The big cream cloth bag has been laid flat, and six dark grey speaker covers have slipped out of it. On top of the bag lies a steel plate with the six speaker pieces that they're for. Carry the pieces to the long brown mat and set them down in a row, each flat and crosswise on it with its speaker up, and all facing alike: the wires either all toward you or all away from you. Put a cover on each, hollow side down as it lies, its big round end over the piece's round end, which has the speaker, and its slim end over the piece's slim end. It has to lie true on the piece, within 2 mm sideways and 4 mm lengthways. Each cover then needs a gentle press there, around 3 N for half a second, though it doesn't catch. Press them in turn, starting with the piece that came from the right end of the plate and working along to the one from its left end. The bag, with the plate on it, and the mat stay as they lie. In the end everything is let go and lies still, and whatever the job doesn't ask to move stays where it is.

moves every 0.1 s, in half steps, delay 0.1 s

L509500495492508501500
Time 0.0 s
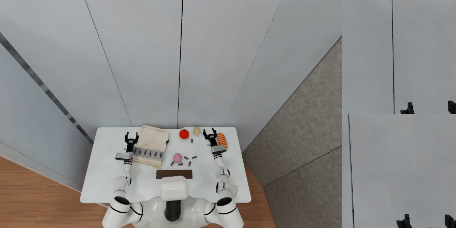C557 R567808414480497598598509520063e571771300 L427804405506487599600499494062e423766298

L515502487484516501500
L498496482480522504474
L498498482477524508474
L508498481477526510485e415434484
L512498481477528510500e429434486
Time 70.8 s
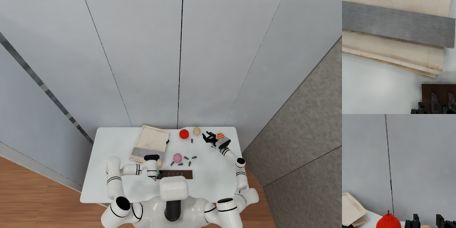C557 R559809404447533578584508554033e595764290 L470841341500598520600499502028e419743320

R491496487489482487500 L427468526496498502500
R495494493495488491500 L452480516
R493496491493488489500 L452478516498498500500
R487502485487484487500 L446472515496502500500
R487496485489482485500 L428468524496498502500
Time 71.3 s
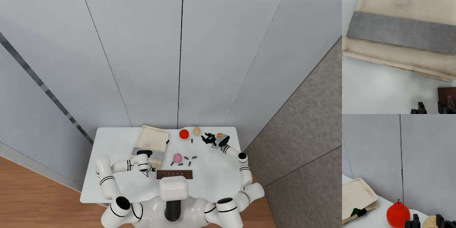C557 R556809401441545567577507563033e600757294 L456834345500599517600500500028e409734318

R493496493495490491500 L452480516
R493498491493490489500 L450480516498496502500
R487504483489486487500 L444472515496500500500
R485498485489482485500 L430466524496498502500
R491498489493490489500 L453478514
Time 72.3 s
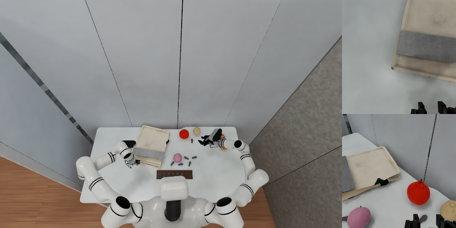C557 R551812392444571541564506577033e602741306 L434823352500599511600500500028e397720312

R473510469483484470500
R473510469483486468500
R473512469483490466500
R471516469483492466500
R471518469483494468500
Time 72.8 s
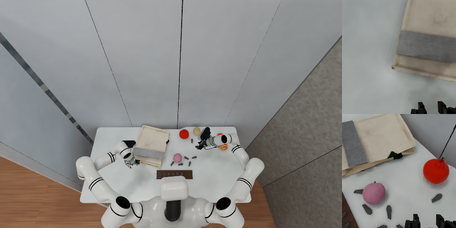C557 R545817383464591523559503581033e595731316 L434823352500599511600500500028e397720312

R467518469483494468500
R465520467483494468500
R465520467481494468500
R467522465481496468500
R465522467481496468500
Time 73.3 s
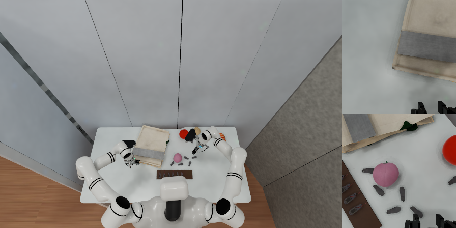C557 R539823374491600505559501581033e578727327 L433823352500599511600500500028e397720312

R476512480490450479500
R485504493499404494500
R498500498500396500500
R500500498500396500500
R502500500500396500500
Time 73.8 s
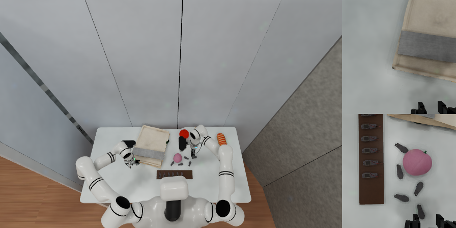C557 R535824371500600500484500599033e567728330 L433823352500599511600500500028e397720312

R502502500500398500500
R502502498500398498500
R500502498500396498500
R500524498498432500500
R500546500498472500500
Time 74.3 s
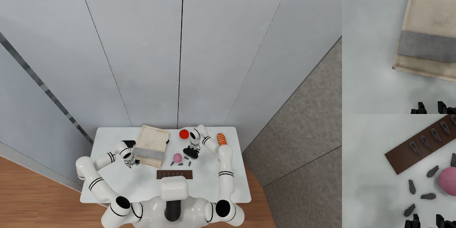C557 R536825372500600500415500552033e566729330 L433823352500599511600500500028e397720312

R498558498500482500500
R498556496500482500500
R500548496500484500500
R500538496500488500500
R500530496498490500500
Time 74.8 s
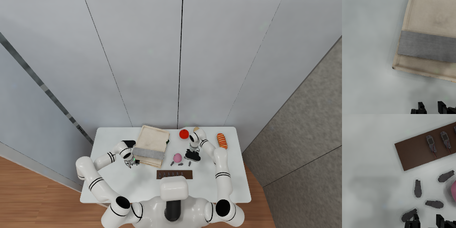C557 R535838372500600501406500534033e561736329 L433823352500599511600500500028e397720312

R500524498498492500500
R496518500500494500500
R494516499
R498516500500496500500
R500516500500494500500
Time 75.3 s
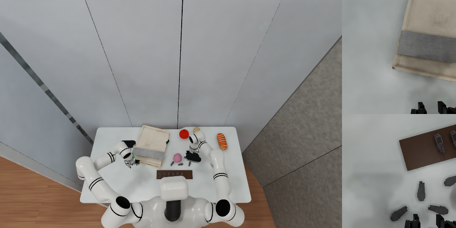C557 R536843371501600500404501529033e558739328 L433823352500599511600500500028e397720312

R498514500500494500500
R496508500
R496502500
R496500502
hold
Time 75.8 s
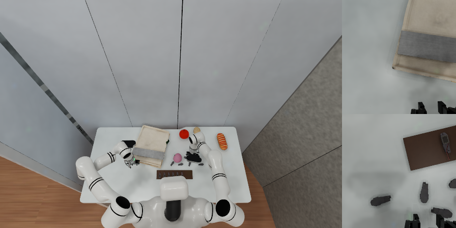C557 R536845371501600500403501526033e556741327 L433823352500599511600500500028e397720312

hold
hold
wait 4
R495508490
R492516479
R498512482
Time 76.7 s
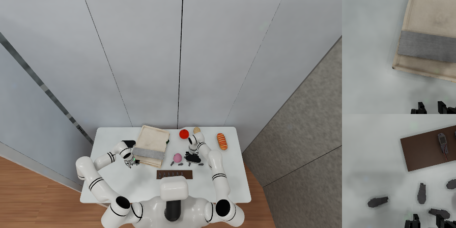C557 R534846369500600500404500526033e556741327 L433823352500599511600500500028e397720312

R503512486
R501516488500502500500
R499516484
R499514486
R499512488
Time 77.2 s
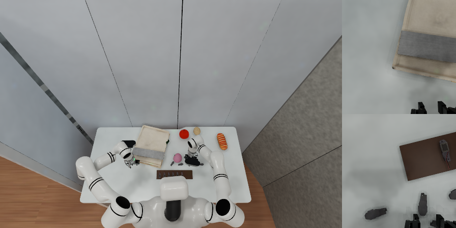C557 R533849366500600500404500527033e559743326 L433823352500599511600500500028e397720312

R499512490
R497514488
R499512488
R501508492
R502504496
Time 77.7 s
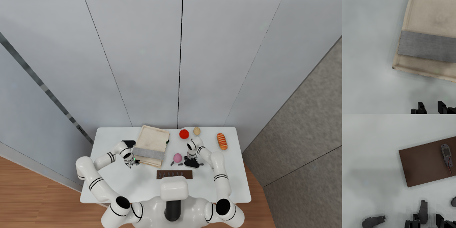C557 R532851364500600500404500527033e559744326 L433823352500599511600500500028e397720312

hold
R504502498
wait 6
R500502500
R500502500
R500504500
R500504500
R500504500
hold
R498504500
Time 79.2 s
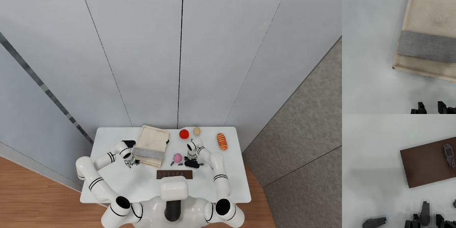C557 R533852364500600500404500527033e559745326 L433823352500599511600500500028e397720312

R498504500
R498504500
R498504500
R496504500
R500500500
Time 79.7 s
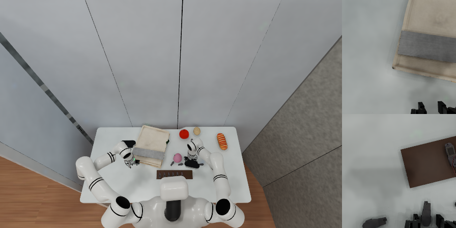C557 R533853364500600500404500527032e559745325 L433823352500599511600500500028e397720312

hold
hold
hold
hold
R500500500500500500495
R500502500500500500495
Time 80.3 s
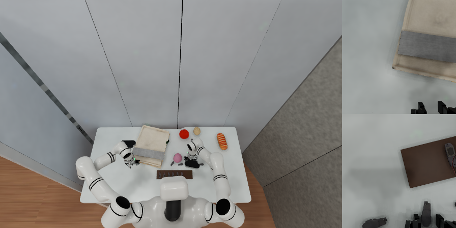C557 R533853364500600500404500527031e559745325 L433823352500599511600500500028e397720312

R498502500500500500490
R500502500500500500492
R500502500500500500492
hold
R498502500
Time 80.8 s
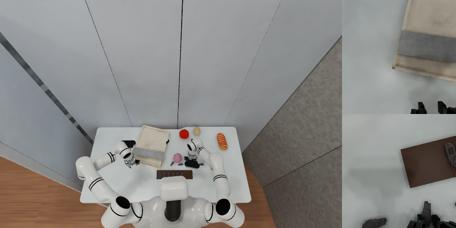C557 R533854364500600500404500527018e558746325 L433823352500599511600500500028e397720312

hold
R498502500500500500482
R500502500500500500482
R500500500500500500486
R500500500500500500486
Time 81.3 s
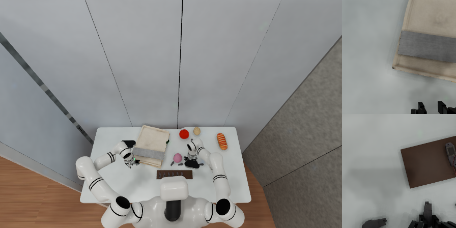C557 R533854364500600500404500527015e559745325 L433823352500599511600500500028e397720312

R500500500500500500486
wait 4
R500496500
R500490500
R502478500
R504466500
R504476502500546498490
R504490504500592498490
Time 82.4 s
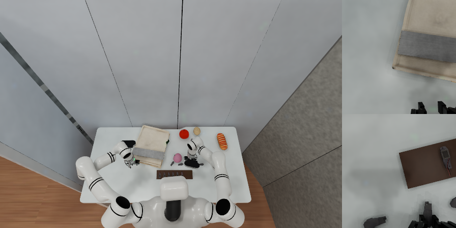C557 R533849364500600500409500542015e561743326 L433823352500599511600500500028e397720312

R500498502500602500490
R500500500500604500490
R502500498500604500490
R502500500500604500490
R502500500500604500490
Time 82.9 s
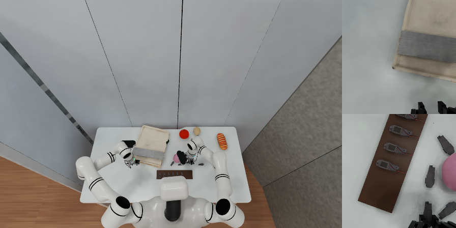C557 R533849365500600500488500599015e562743326 L433823352500599511600500500028e397720312

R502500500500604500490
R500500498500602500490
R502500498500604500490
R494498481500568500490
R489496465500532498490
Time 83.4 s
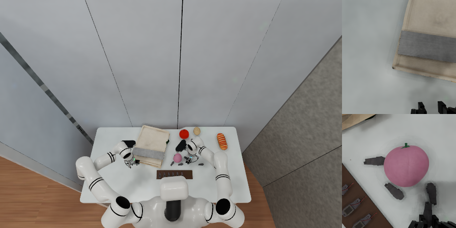C557 R532849364499600501571500570015e564744326 L433823352500599511600500500028e397720312

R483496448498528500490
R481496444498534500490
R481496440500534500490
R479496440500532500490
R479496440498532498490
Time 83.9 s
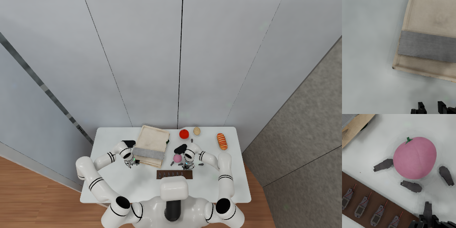C557 R526848351499600500588501547015e569745324 L433823352500599511600500500028e397720312

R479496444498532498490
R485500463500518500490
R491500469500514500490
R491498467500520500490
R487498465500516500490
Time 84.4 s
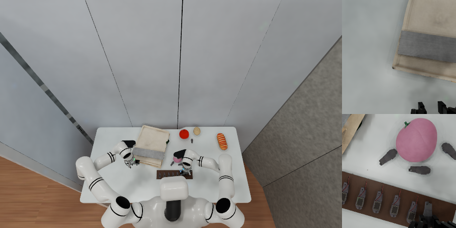C557 R522847339499600500598501521015e570747323 L433823352500599511600500500028e397720312

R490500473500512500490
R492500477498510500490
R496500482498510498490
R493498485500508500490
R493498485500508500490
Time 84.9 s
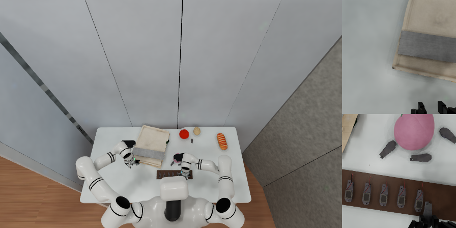C557 R520847334499600500599501511015e569749322 L433823352500599511600500500028e397720312

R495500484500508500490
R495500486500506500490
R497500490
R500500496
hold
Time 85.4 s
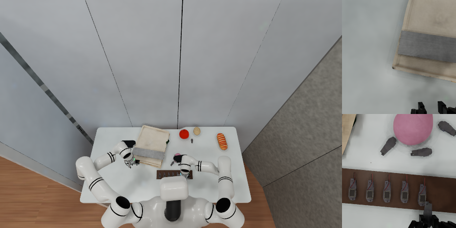C557 R519846332499600500600501506015e569750322 L433823352500599511600500500028e397720312

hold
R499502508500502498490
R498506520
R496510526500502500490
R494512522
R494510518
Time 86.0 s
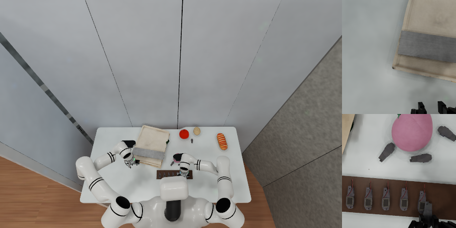C557 R518848336500600500600500505015e567750322 L433823352500599511600500500028e397720312

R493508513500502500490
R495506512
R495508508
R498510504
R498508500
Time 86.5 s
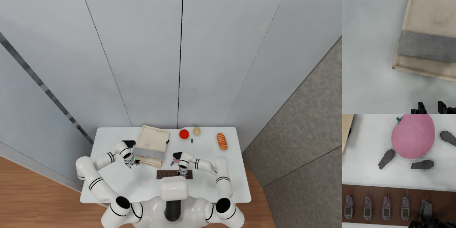C557 R517850338500600500600500504015e565751322 L433823352500599511600500500028e397720312

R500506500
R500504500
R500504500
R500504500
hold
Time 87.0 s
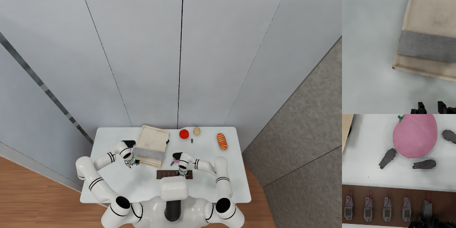C557 R517851338500600500600500504015e565752321 L433823352500599511600500500028e397720312

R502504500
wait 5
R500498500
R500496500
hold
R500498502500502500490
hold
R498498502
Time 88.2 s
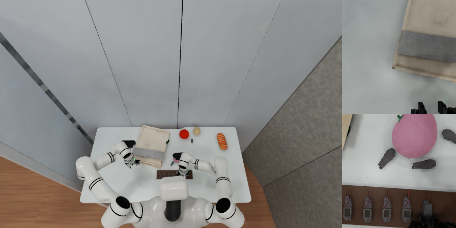C557 R517852338500600500600500504015e564752321 L433823352500599511600500500028e397720312

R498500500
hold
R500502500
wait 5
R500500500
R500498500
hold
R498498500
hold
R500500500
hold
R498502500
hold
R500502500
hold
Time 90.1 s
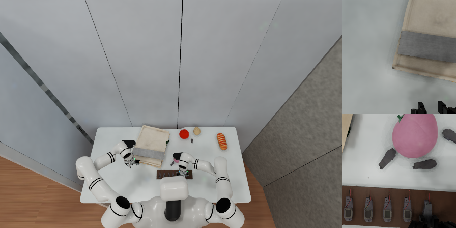C557 R517852338500600500600500503015e564752321 L433823352500599511600500500028e397720312

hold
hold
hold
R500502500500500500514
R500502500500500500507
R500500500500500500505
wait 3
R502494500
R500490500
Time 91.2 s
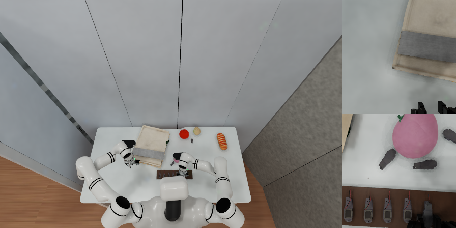C557 R517852338500600500600500504022e564752321 L433823352500599511600500500028e397720312

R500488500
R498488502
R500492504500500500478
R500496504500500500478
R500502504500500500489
